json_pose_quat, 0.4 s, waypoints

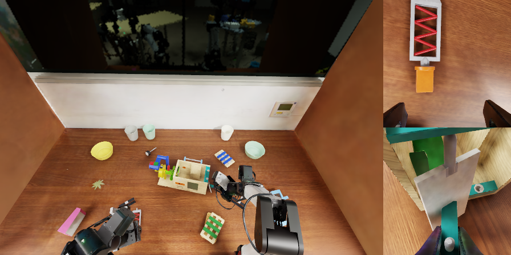R 314 -179 61, 36 62 -70, 89 -44 7, 12. L 113 177 101, 34 -18 -92, 22 -94 26, 62. Camera -57 -32 886, 69 -3 -73, -1 -100 3
{"right": {"position": [0.314, -0.179, 0.061], "rotation": [0.178, -0.777, -0.496, -0.345], "gripper": 0.012}, "left": {"position": [0.113, 0.177, 0.101], "rotation": [0.112, 0.972, 0.131, 0.162], "gripper": 0.062}}

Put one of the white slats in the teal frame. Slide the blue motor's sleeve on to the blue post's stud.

{"right": {"position": [0.311, -0.173, 0.071], "rotation": [0.203, -0.770, -0.478, -0.371], "gripper": 0.000}, "left": {"rotation": [0.112, 0.971, 0.131, 0.163], "gripper": 0.063}}
